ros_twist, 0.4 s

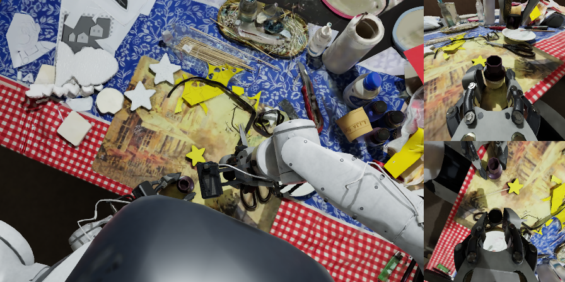R 271 -5 103, -25 38 -89, 84 54 0, 32. L 210 83 33, 84 -52 -16, -53 -85 0, 44. Camera 193 6 1028, 14 6 -99, 38 -92 0

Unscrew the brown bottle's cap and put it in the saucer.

right_twist: {linear: {x: 0.135, y: -0.204, z: -0.009}, angular: {x: 0.01, y: 0.01, z: -0.65}}
right_gripper: {position: 0.015}
left_twist: {linear: {x: 0.000, y: 0.000, z: 0.000}, angular: {x: 0.00, y: 0.00, z: 0.00}}
left_gripper: {position: 0.027}
